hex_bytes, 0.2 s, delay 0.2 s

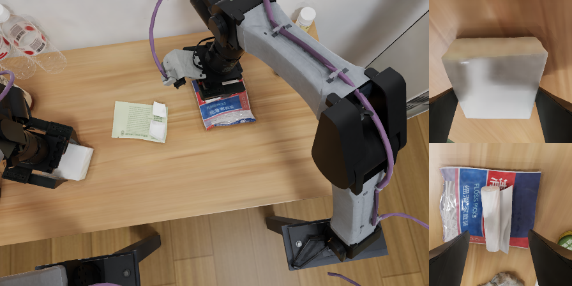R 10 625 278, -33 94 -11, -35 -1 94, 68. L -348 678 104, -16 99 3, 23 1 97, 86. Camera 707, 0 98 21, 100 0 0

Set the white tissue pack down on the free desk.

7D17FE8858008008003B382A8267A07FA8077F9000
